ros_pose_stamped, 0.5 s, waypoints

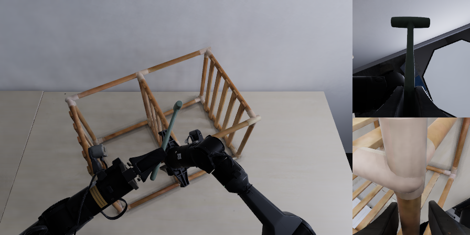R 262 62 322, 20 56 -81, -76 -43 -48, 30. L 188 47 539, 63 -78 9, -34 -17 93, 12. Camera -33 -13 1056, 52 5 -85, 7 -100 -1
right_pose: {position: {x: 0.2617, y: 0.0619, z: 0.3216}, orientation: {x: -0.845, y: 0.435, z: 0.042, w: 0.309}}
right_gripper: {position: 0.0299}
left_pose: {position: {x: 0.1875, y: 0.0475, z: 0.5390}, orientation: {x: 0.668, y: 0.101, z: 0.372, w: 0.637}}
left_gripper: {position: 0.0117}

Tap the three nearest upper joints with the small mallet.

right_pose: {position: {x: 0.2637, y: 0.0621, z: 0.3257}, orientation: {x: -0.843, y: 0.433, z: 0.038, w: 0.318}}
right_gripper: {position: 0.0000}
left_pose: {position: {x: 0.1875, y: 0.0474, z: 0.5391}, orientation: {x: 0.668, y: 0.101, z: 0.372, w: 0.637}}
left_gripper: {position: 0.0000}
